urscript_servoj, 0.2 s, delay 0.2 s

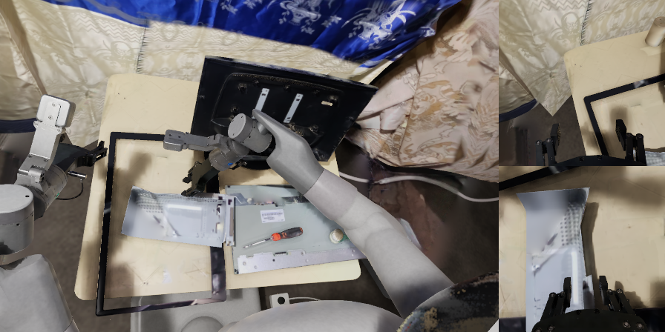R joints 50 9 -63 -64 3 52 64, 413 86 99, -15 43 -89, 96 -14 -23, 36. L joints 3 15 -21 -116 13 55 -50, 466 323 236, 79 -20 -58, -25 -97 -2, 70. Camera 140 197 871, 37 -33 -87, -13 -94 31
servoj([0.8803, 0.1561, -1.1043, -1.1242, 0.0595, 0.9059, 1.1244]) # right
rq_move(125) # right
servoj([0.0515, 0.2699, -0.3645, -2.0309, 0.2311, 0.9681, -0.8785]) # left
rq_move(0) # left

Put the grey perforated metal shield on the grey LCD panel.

servoj([0.8833, 0.1229, -1.1205, -1.0596, 0.0561, 0.8554, 1.1297]) # right
